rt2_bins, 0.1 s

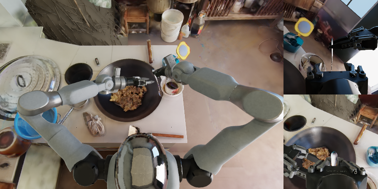R 554 -69 326, 50 40 -77, 56 -83 -6, 18. L 510 -46 297, 29 -88 -38, -64 -47 60, 65. Camera -12 -9 1210, 42 2 -91, 0 -100 -2

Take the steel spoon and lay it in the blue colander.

0 128 128 128 128 128 128 255 128 128 128 128 128 128 96
